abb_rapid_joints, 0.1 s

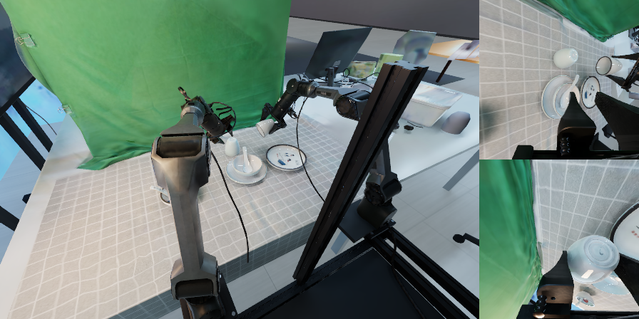R joints 3 123 -106 17 53 76, 505 -184 122, 32 34 -89, -91 -14 -38, 69. L joints -22 107 -91 -27 50 -12, 426 56 173, 32 -52 -79, -1 -83 55, 38. Camera -189 281 602, 70 -32 -64, -42 -91 0
T_ROB_R: MoveAbsJ [3.2,123.1,-105.6,17.2,52.5,76.2], vmax, fine, tool0;
T_ROB_R: g_MoveTo 69.3;
T_ROB_L: MoveAbsJ [-21.6,107.3,-91.2,-27.4,49.7,-12.4], vmax, fine, tool0;
T_ROB_L: g_MoveTo 38.3;

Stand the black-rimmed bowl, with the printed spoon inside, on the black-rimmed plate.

T_ROB_R: MoveAbsJ [9.8,125.4,-109.6,-6.5,52.7,84.4], vmax, fine, tool0;
T_ROB_R: g_MoveTo 45.3;
T_ROB_L: MoveAbsJ [-24.0,102.4,-83.2,-1.3,50.6,-33.9], vmax, fine, tool0;
T_ROB_L: g_MoveTo 37.6;
